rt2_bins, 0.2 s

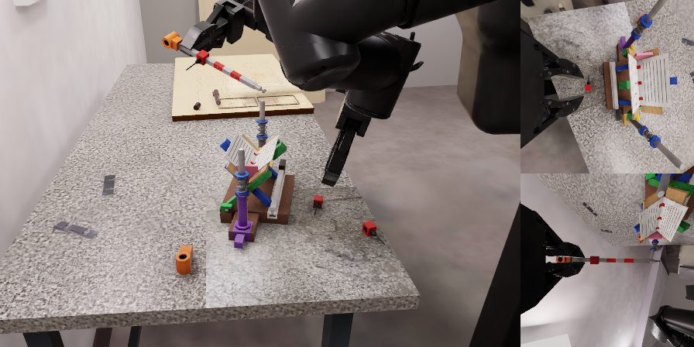R 549 -97 303, 41 88 -25, -19 35 92, 10. L 239 -12 80, 25 -3 -97, -7 -100 1, 44. Camera 242 755 499, 16 -86 -48, -98 -18 0

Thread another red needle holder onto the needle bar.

0 128 128 128 128 128 128 255 128 127 124 128 128 128 143
